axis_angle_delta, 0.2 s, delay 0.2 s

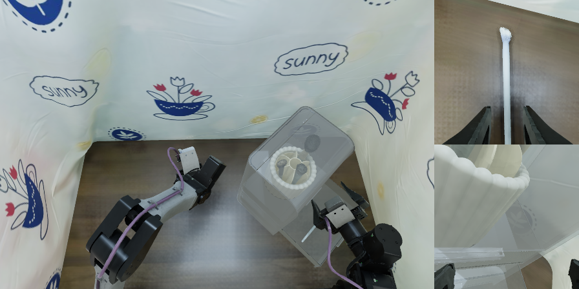R 267 -292 191, 93 25 -26, 35 -75 56, 89. L 408 109 44, 63 24 -74, 33 -94 -2, 25. Camera 60 40 938, 45 -3 -89, -3 -100 2

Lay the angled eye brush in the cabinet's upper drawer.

right gripper: 9.0
left position: 1.3 0.3 -1.7; rotation: -0.63 0.29 0.72 0.9; gripper: 2.6
